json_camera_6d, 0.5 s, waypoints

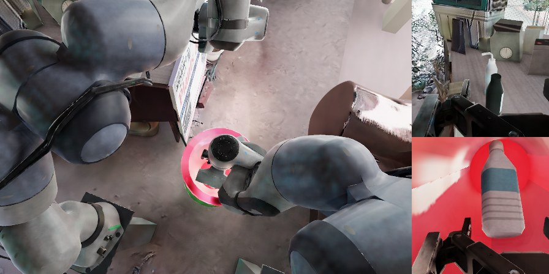R 58 100 893, 3 21 98, -95 -31 10, 88. L -158 -374 697, -91 -26 33, 36 -88 30, 88. Camera 1041, 0 -36 -93
{"right": {"position": [0.058, 0.100, 0.893], "rotation": [-0.324, 0.926, -0.194, -0.946, -0.310, 0.097], "gripper": 0.088}, "left": {"position": [-0.158, -0.374, 0.697], "rotation": [-0.216, -0.397, -0.892, 0.360, -0.882, 0.305], "gripper": 0.088}}

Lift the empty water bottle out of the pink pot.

{"right": {"position": [0.058, 0.098, 0.910], "rotation": [-0.318, 0.928, -0.192, -0.947, -0.303, 0.106], "gripper": 0.088}, "left": {"position": [-0.158, -0.374, 0.697], "rotation": [-0.216, -0.396, -0.892, 0.360, -0.882, 0.304], "gripper": 0.088}}
